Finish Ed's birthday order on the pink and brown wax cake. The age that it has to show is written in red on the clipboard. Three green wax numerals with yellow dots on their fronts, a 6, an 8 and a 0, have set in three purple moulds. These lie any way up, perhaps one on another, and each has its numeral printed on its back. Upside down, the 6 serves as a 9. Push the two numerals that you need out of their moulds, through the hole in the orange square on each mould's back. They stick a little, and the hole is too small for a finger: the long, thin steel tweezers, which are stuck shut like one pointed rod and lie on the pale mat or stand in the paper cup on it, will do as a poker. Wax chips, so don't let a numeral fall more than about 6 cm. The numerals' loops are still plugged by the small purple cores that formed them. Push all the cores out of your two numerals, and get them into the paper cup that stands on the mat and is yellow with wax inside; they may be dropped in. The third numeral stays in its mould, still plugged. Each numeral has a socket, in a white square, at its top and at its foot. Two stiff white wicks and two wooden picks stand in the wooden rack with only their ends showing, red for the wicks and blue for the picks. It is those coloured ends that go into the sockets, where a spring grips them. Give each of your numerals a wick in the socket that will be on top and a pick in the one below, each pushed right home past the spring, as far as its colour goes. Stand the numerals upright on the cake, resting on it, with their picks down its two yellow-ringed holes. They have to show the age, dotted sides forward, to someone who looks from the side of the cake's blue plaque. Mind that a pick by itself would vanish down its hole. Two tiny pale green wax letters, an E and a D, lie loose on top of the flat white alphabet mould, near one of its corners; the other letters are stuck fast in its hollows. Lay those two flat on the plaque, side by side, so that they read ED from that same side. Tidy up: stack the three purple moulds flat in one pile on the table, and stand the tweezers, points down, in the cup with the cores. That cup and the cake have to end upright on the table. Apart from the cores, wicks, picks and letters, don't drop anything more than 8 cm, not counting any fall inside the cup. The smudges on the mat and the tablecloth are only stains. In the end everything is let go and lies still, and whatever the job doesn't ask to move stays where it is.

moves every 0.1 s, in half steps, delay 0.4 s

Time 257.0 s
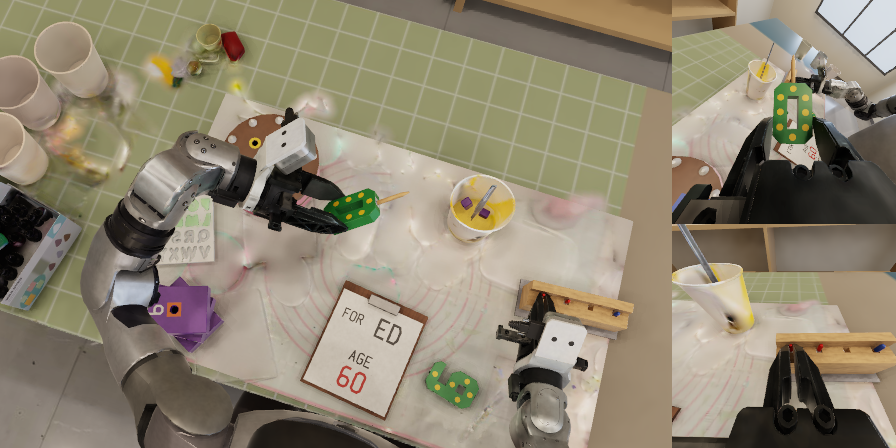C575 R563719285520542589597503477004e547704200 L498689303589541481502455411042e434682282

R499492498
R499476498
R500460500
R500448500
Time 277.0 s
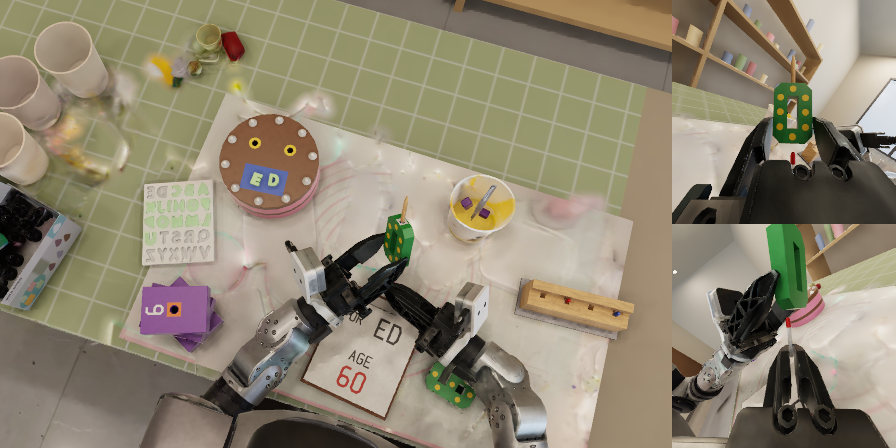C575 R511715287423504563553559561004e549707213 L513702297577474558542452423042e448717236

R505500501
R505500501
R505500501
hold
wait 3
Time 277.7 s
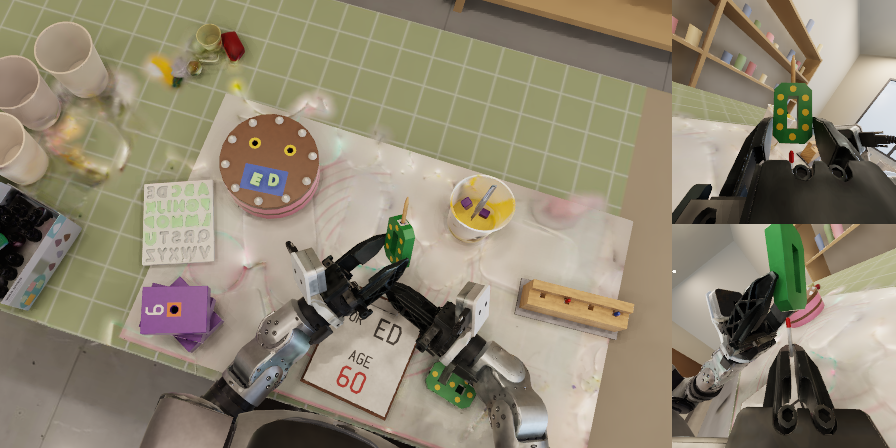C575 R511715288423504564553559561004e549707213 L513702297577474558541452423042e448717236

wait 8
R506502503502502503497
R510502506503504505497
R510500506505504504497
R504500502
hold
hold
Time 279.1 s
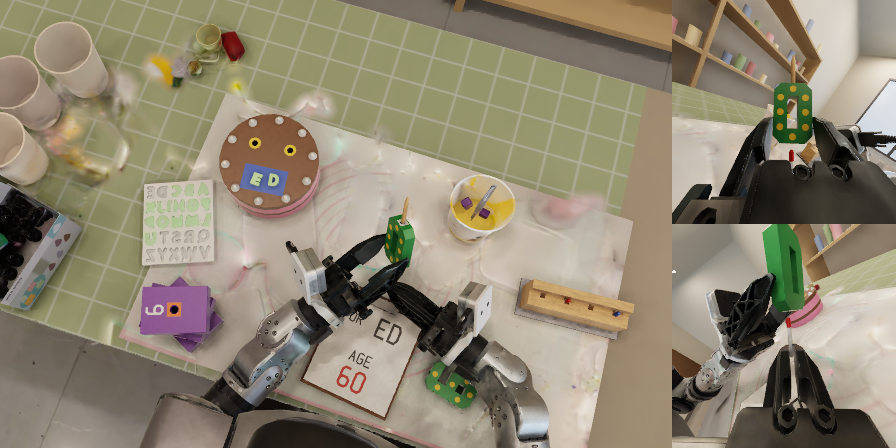C575 R513715288424503565553559560004e549707213 L513702297577474558541451423042e448716236

hold
hold
hold
hold
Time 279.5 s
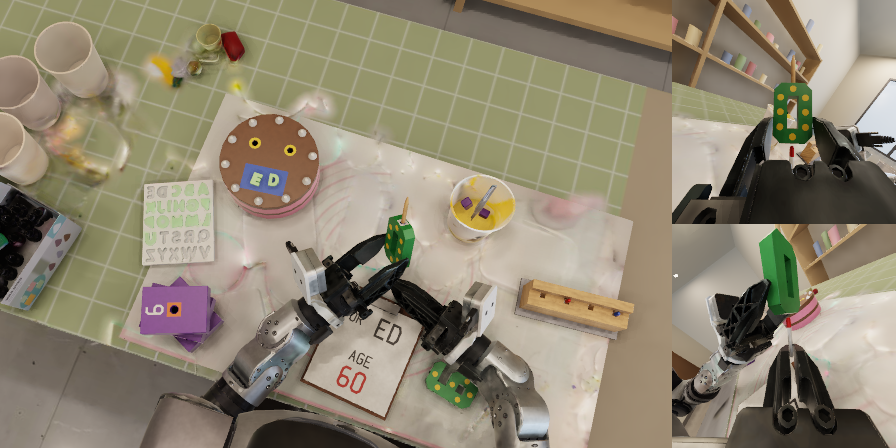C575 R513715288424501565553559561004e549707213 L513702297577474558541451423042e448716236

hold
R498498501
R499496503499500498497
R499494503498498497497
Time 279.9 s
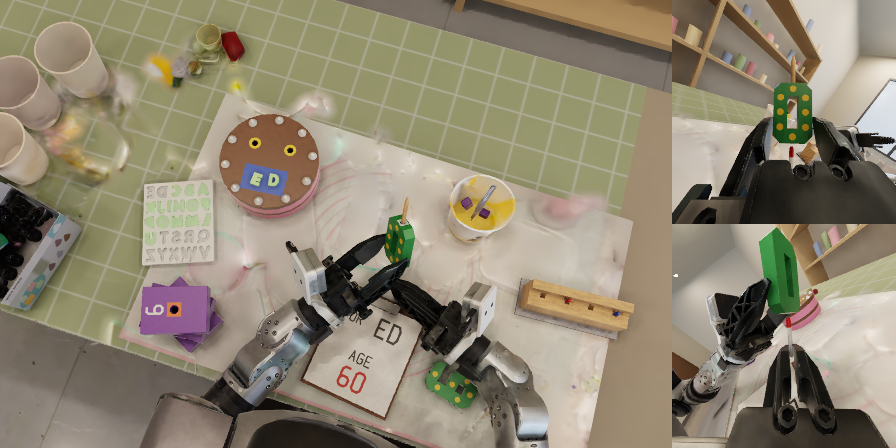C575 R513715288424502565554559561004e549707213 L513702297577474558541451423042e448716236

R500492504
R500492504
R500492504
R502492503
R502492503
R502492503
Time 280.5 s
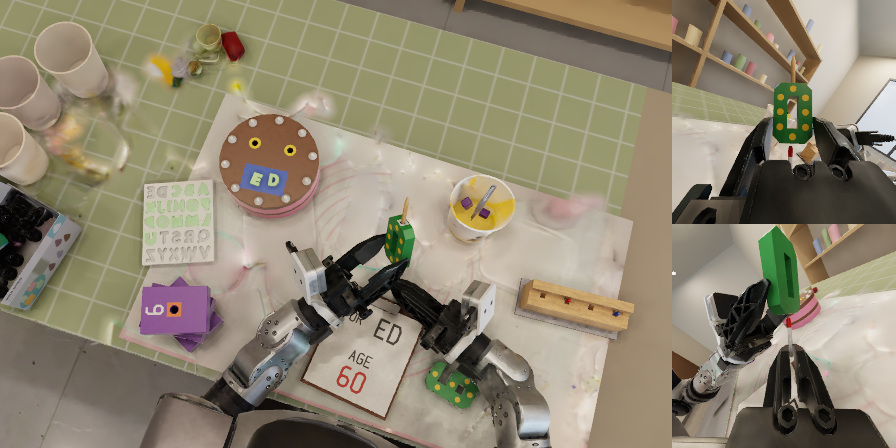C575 R513715289424503565554559560004e549707213 L513702297577474558541451423042e448716236

R499492503
R501488506
R501484509
R502484511
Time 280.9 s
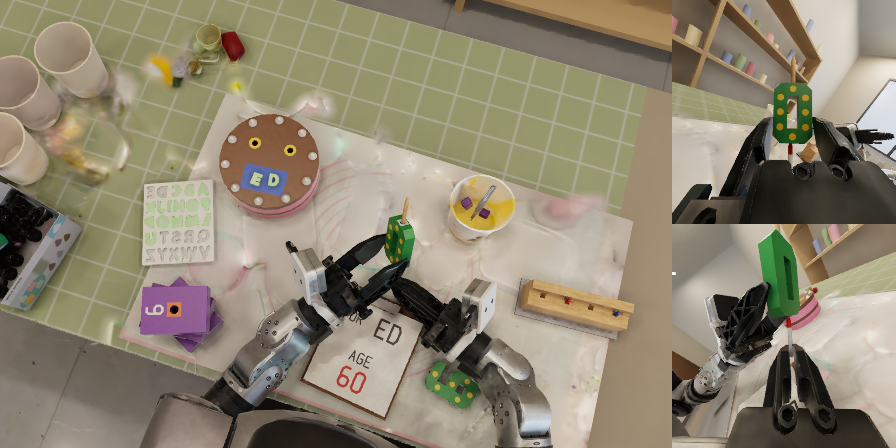C575 R513714289424503565554559560004e550707214 L513702297577474558541451423042e448716236

R504482511
R505478513
R505476513 L503502498
R505478513 L503504498
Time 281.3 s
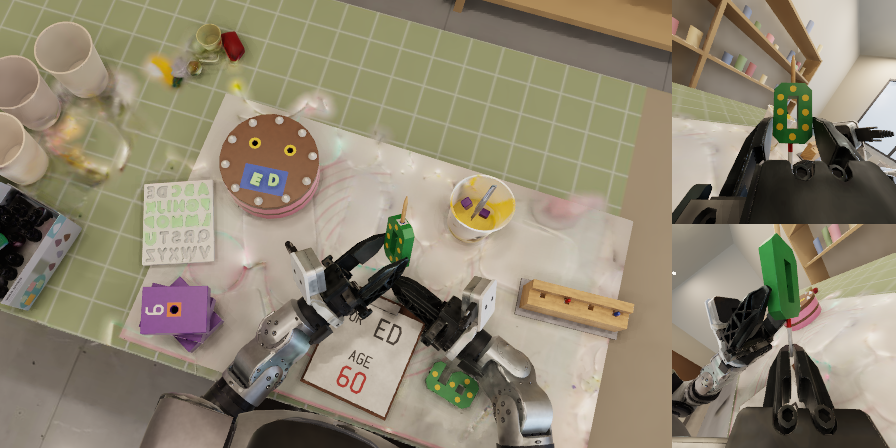C575 R513713290423504564553559560004e550707214 L513702297577473558542452423042e448717236

R504480511506502499497 L502506496
R504482511506502499497 L502506496
R504482511506502499497 L502506496
R504482511507502500497 L504508495
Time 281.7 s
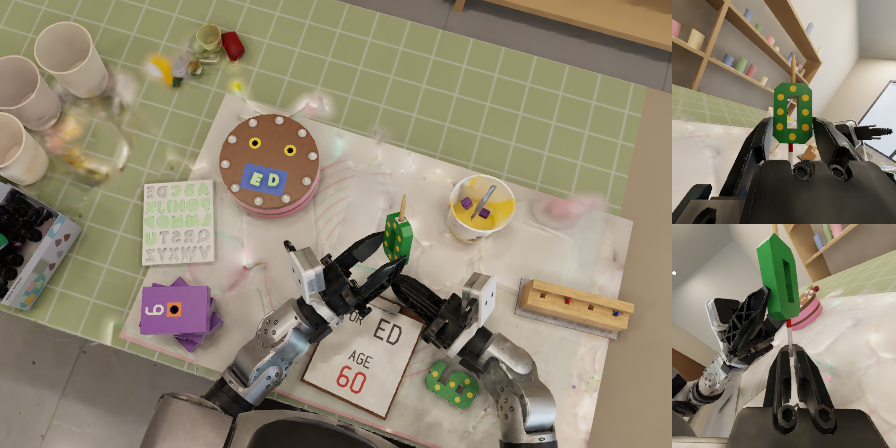C575 R513713290423505563553560560004e551706215 L513701298576472559542452423042e448717236

R506484510507504500497 L504508495
R506484510507504500497 L504508495
R506484510507504500497 L504508495
R506490506506502499497 L504508495
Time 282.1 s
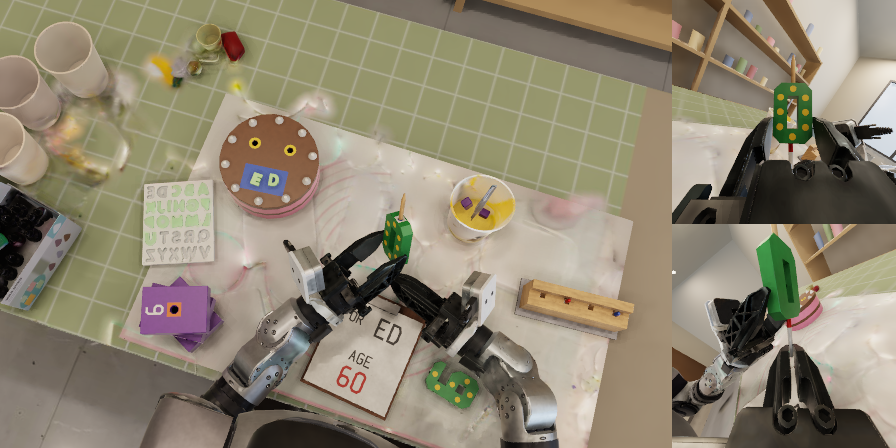C575 R513712290422505563553560560004e551706215 L513701298576472559542452423042e448717236

R504496502506502499497 L504508495
R505496504506502499497 L504508495
R504500502505502497497 L502506496
R502502499 L501504497
R502504499
R501504497
R501506497503498498497
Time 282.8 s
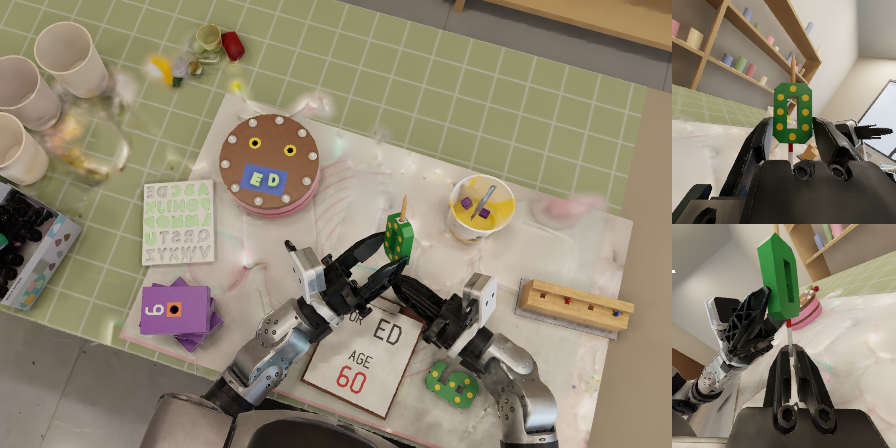C575 R513713290423505563553559560004e551706215 L513701298577473558542452423042e448717236

R500508496 L499498503
R498508497 L498496504
R498504497 L496496505
R496502498 L496494505
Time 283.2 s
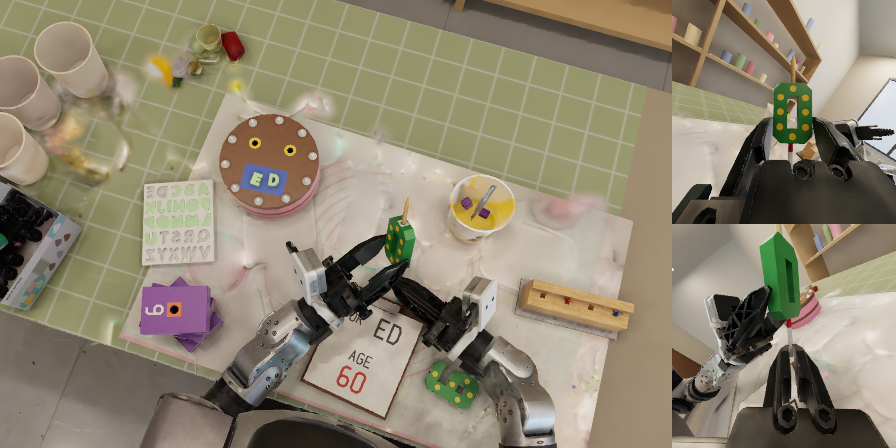C575 R513714289423505564554558561004e550706214 L513702297578474557541451423042e448716235

R497502499 L496496505
L496496505
L496494505
L496496505
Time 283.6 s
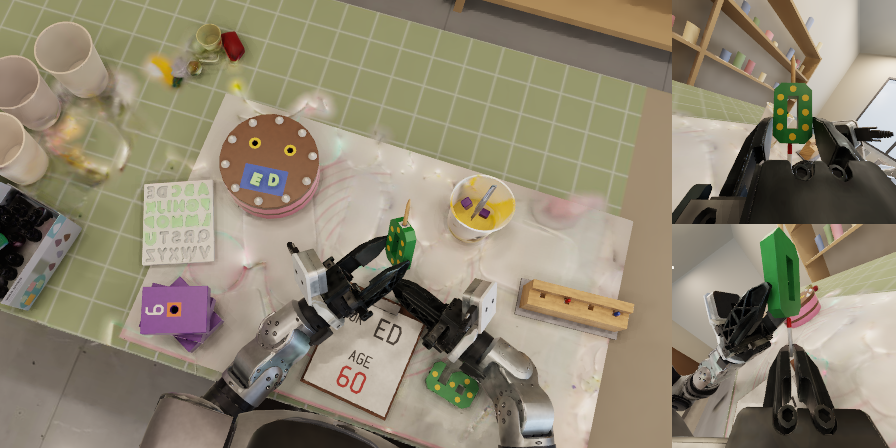C575 R513715288423505563554557562004e550706214 L514702297578474557541451423042e448716235

L496496505
L496494505
L496494505
L496494505
L496494505
L496494505
L496494505
L498496504
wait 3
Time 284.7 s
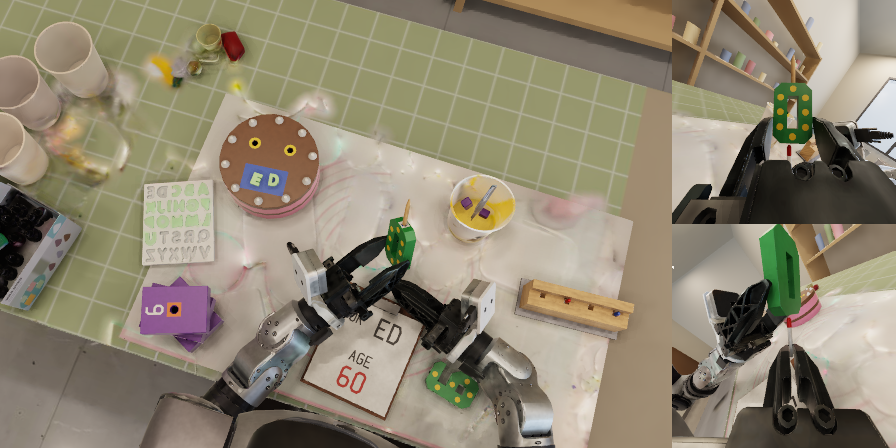C575 R513715288423505563554557562004e550706214 L513702297578474557541451423042e448716235

hold
R501498497
R501496497
R502494499
R503494501
R504494502
R504494502
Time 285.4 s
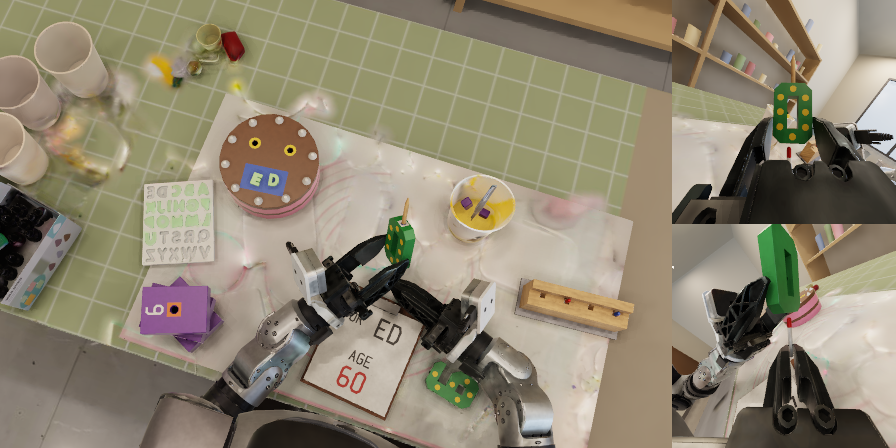C575 R513715288422505563554557562004e550706214 L513702297577473558541452423042e448716236

R504494502
R505494501
R505494501
R505494501
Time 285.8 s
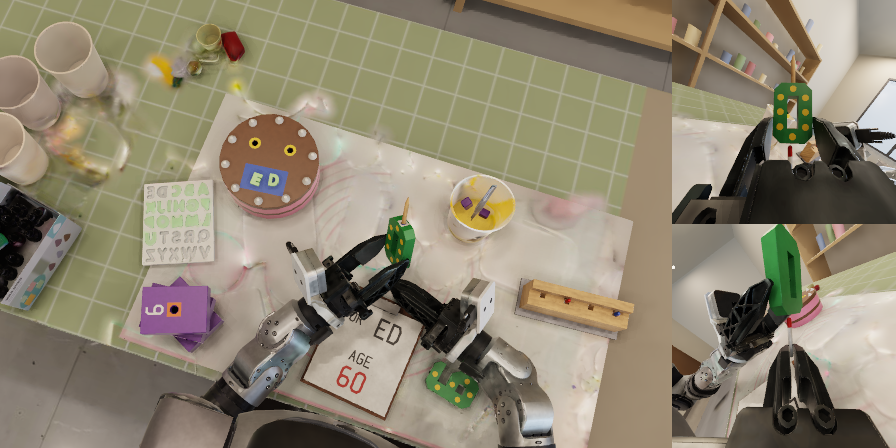C575 R513714288422505563554557562004e550706214 L513702297577474558541452423042e448716236

R505490504
R505486509
R505486509
R505484509
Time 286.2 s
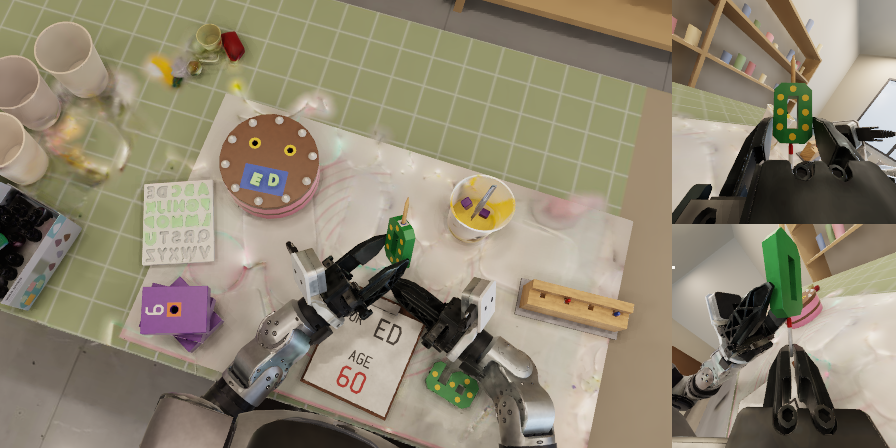C575 R513714289422505563554557562004e551706214 L513702297577474558541452423042e448716236

R505484509
R506482510
R505484509 L503504498
R506490506 L502504496
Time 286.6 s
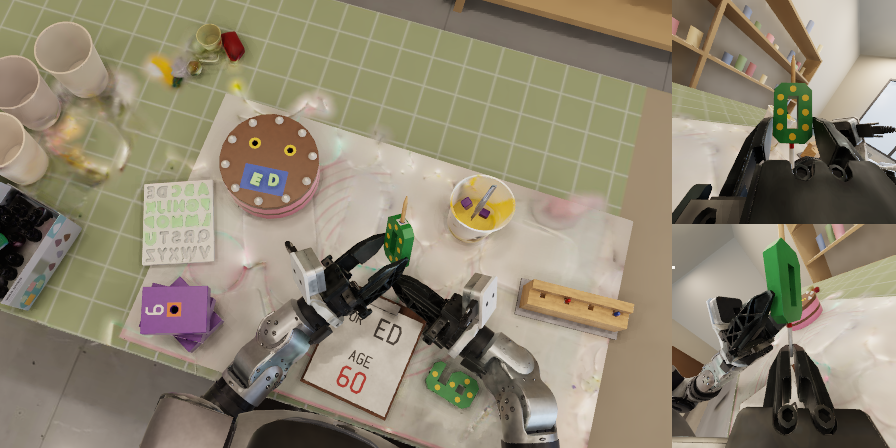C575 R513712290422505563554558562004e551706215 L513702297577473558542452423042e448716236

R504494502
R504492502
R504492502
R504492502
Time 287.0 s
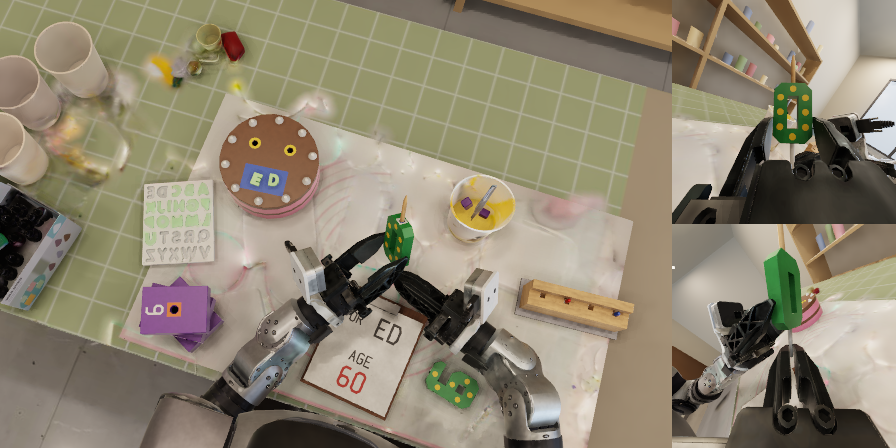C575 R513711291422506563554558561004e552706216 L513702298577473558542452423042e448717236

R504492502
R504492502
R504494502
R504494502
R504496502
R504496502
R502496503
R502496503
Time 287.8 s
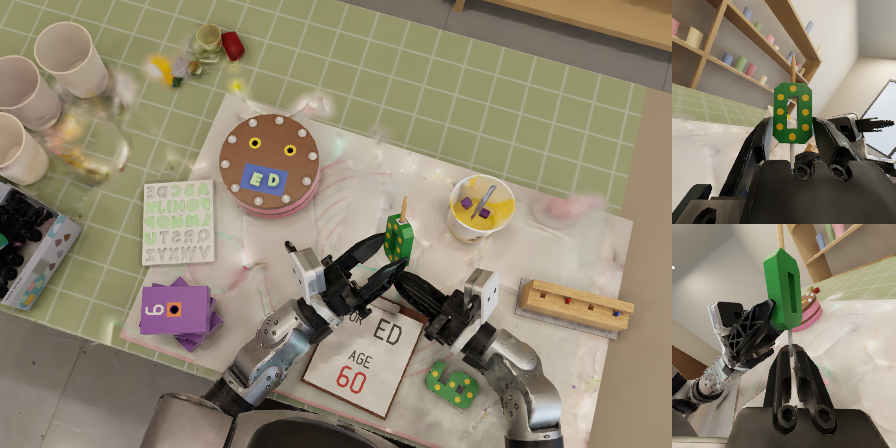C575 R513711290422506562554558561004e552705216 L513701297577473558541452423042e448716235

R502496503
R502494503
R504494502
R504496502502502499515
R502494503502502499515
R502496503502502499511
R498506497 L492488509505494497490
R498506497 L493488508505494497490
R498506497 L497492506
R498506497 L499494505
R502510492 L496484505509500504490
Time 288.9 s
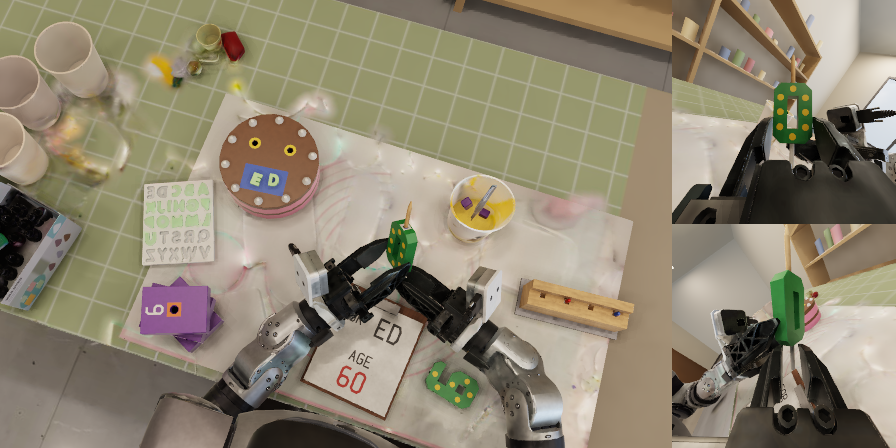C575 R514709291423505564555556562017e552705216 L514703296578475557540451423042e448716235

R505512485 L495472503516502507490
R523516473496502498500 L489442502537504516490
R540520461496506493500 L484418500552506523490
R577502462493524481500 L479400500567510533490
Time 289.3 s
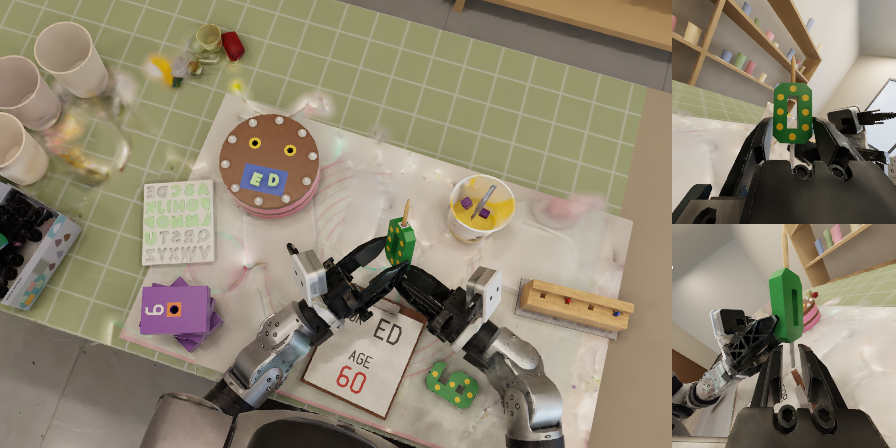C575 R514709291423505564555556562017e552705215 L513702297578474557541452423042e447716236

R607482470492538470500 L477396500575512537490
R627472475491548464500 L476408502578514543490
R633474478492552463500 L472422504577512545490
R638484478491554461500 L471440510574514547490
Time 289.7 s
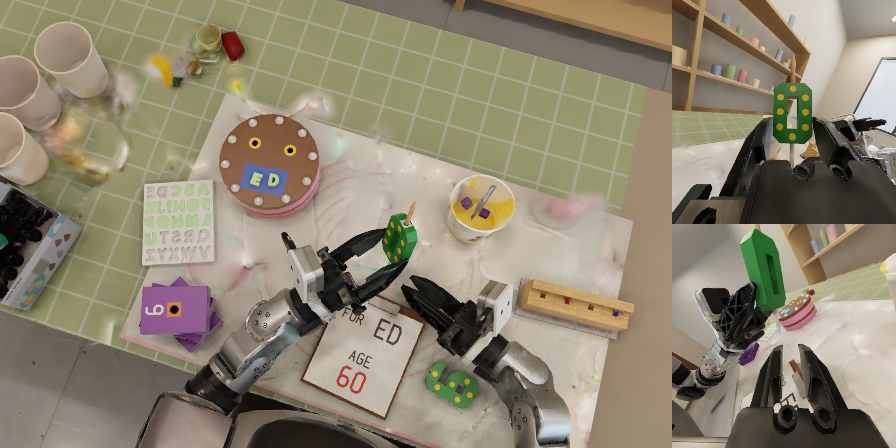C575 R524711285430512570564554555017e554701208 L512689296586471542540487409042e441713246

R642492478491554461500 L470450513573514550490
R645502476490554459500 L469462518571514551490
R647510475490556459500 L467472526571512551490e479436551
R644520474488554459500 L463482533571512554490e488440544
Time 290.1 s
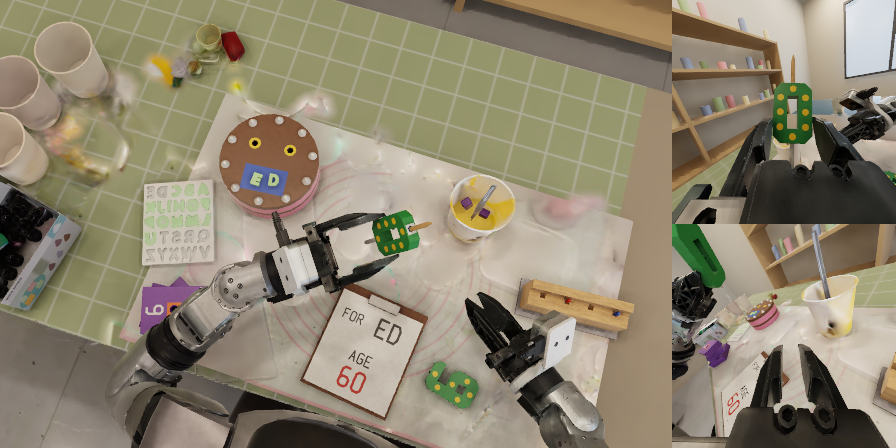C575 R543707282455526585585541532017e556694198 L509679295596482522527534410042e433706259

R638528471487552461500 L462488538572510556490
R616534472488544468500 L460498546571508558490
R596534474489538474500 L457504550569508559490
R564528479490526483500 L457514557567506560490
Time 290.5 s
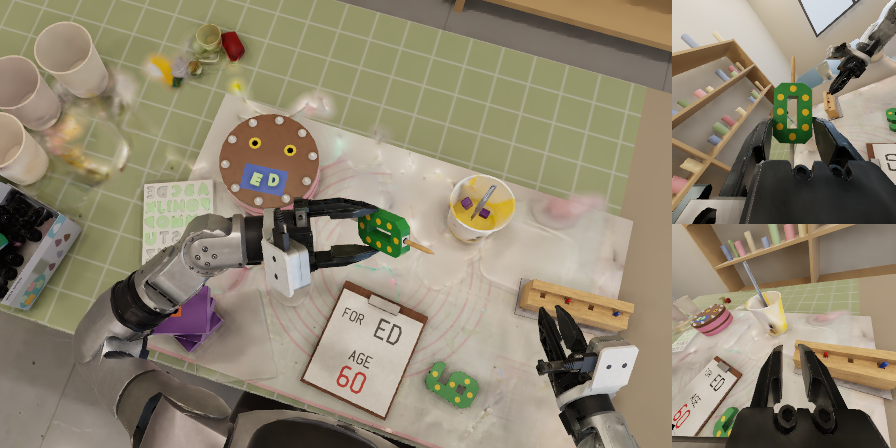C575 R569708278494537593598519498017e555690193 L504676296599514505493575434042e428693270

R541524483491516489500 L454518561566504561490
R522518487493508495500 L453522567566502561490
R515514489494504497500 L451524570567500563490
R508512491495502499500 L451526575567498563490
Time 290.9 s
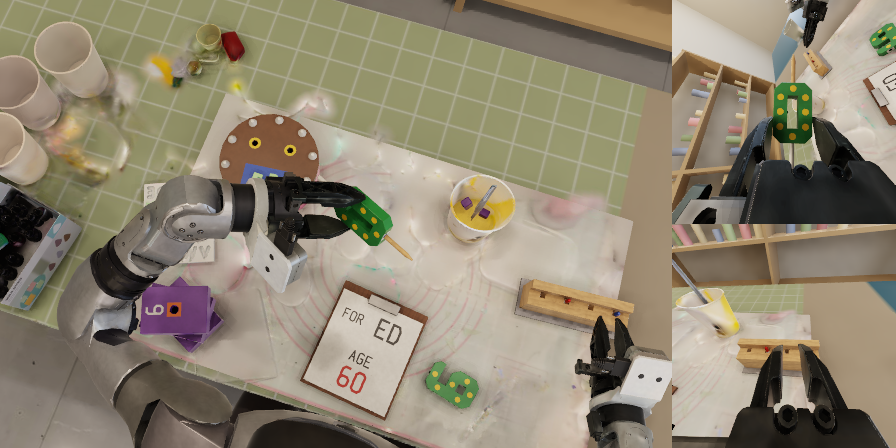C575 R582711276516539591598506480017e554691193 L499678302590543508462586465042e427685275

R508512491495502499500 L450524577568496565490
R507510492495502499500 L451522579569494564490
R507512492495502499500 L452520581571494563490
R507512492495502499500 L454514580569492559490e503488505
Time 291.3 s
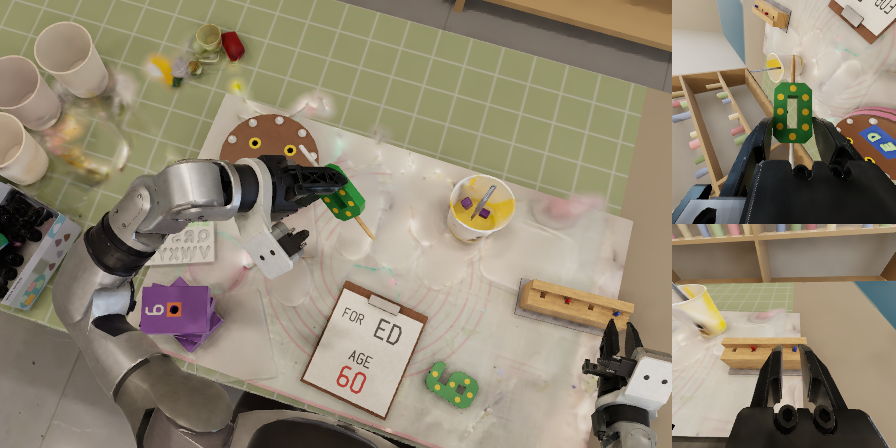C575 R584712275519540590597504477017e554691193 L492685311568568526429571499042e429679279

R507512492495502499500 L461506576568494553490e505494504
R507512492495502499500 L466498566558494545490
R506512490495502499500 L473492557551494535490
R505508493 L480486542535494521490
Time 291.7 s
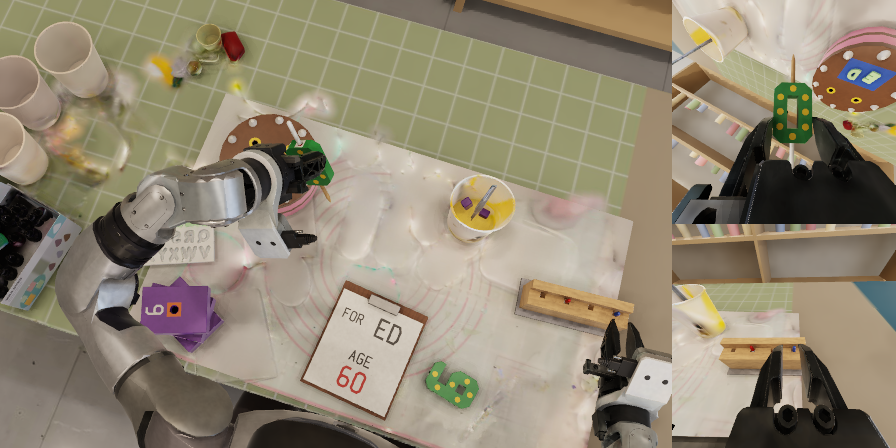C575 R584712275519539590597504477017e554691193 L484693323539575554408534519042e430677280

R503508494 L486482531525494511490
R505508493 L491476521515496503490
R503508494 L496476516511496498490
R503508494 L496474514509496495490
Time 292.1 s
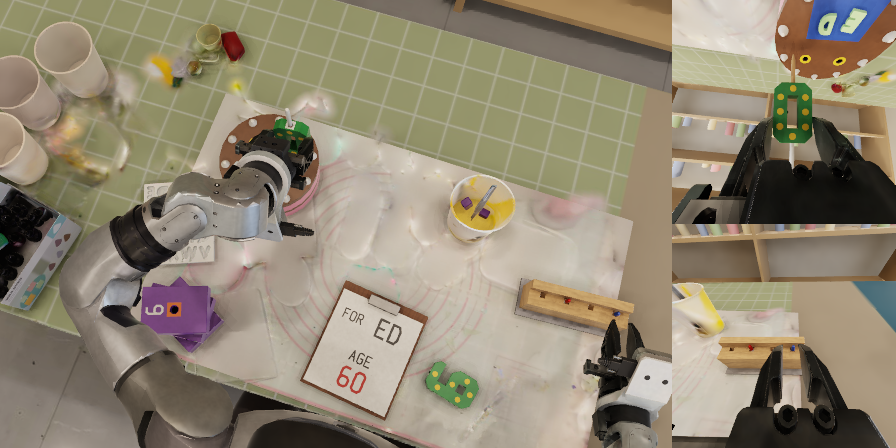C575 R584712275520540590597504477017e554691193 L480697331520565573403504524042e431677281

R505508493 L495472512508496493490
R503508494 L495472512508496493490
R503508494 L495472512508496493490
R505508493 L496472514508496493490
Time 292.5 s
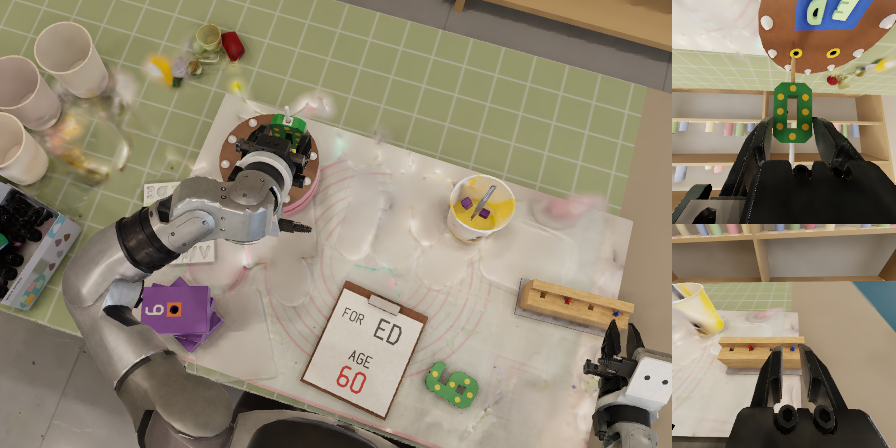C575 R584712275520540590597504477017e554691193 L479698332518563576403500524042e432678281

R503508494 L496472514508496493490
R503508494 L495472515508496493490
R503508494 L495472515508496493490
R503508494 L495472515508496493490
R503508494 L492470514509494495490
R503508494 L492470514509494495490
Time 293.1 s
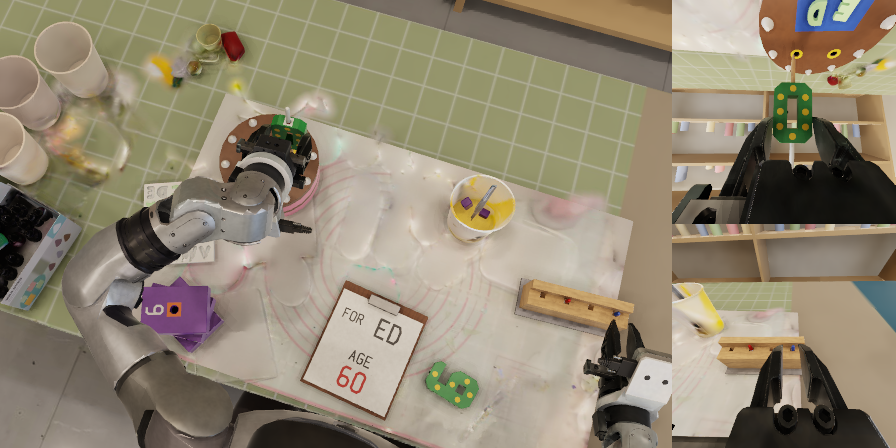C575 R584712275520540590597504477017e554691193 L479698332518563576403500524042e432678281

R503506494 L494470513508494493490
R501504497 L495472515508496493490
L495472515508496493490
L495472515508496493490
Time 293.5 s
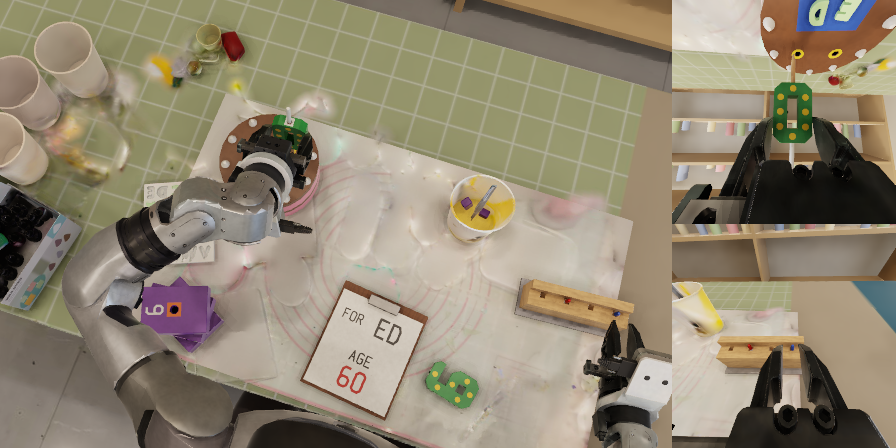C575 R585713275520540589597503476017e554691193 L479698332518563576403500524042e432678281

L492470514507494496490
L492470514507494496490
L494472513506494494490
L495474512508496493490
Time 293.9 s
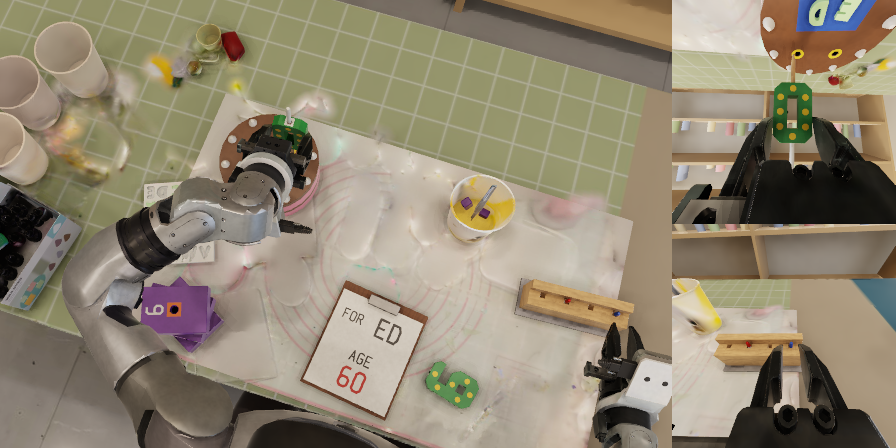C575 R585713274521541589597503476017e554691193 L480698332519563576403500524042e432678281

L495474512508496493490
L496472514508496493490
L496470514508496493490
L496470514508496493490
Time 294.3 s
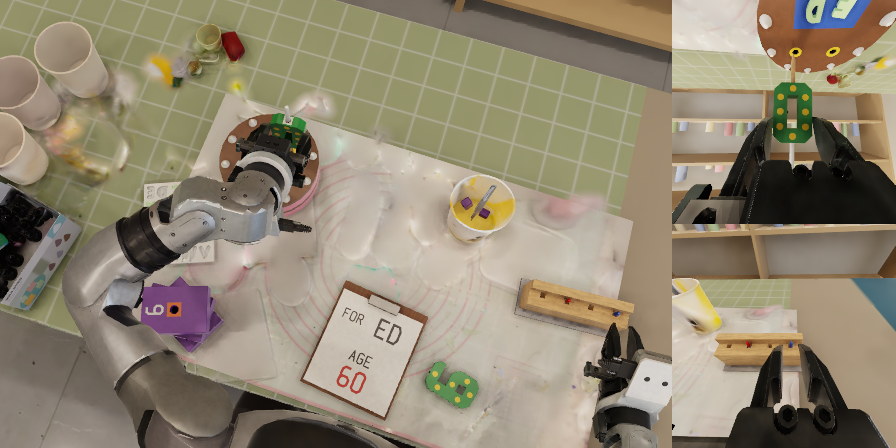C575 R585713274520541589597503476017e554691193 L479698332518563576403499524042e432678281

L495478515508496493490
L495484515508496493490
L493488516508494493490
L496480514509494492490
L497480515509496492490
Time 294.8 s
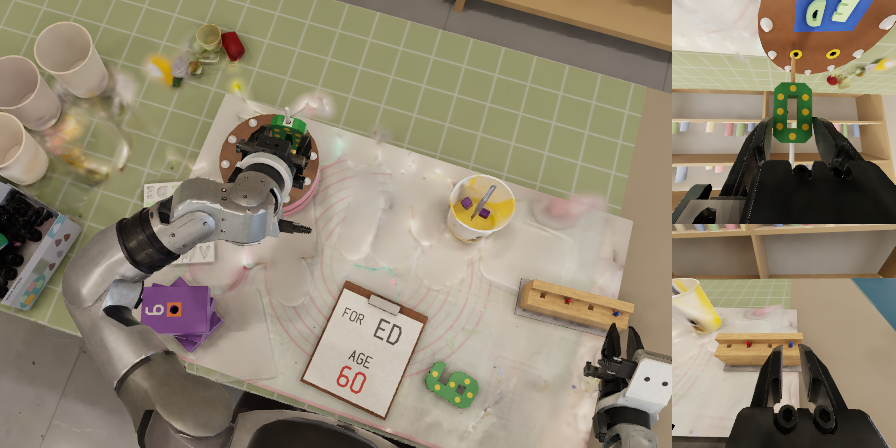C575 R585713274520541589597503476017e554691193 L479698332518563576403499524042e431679281

L496482514509496495490
L496486514509496495490
L495490512507496496490
L495490512506496494490
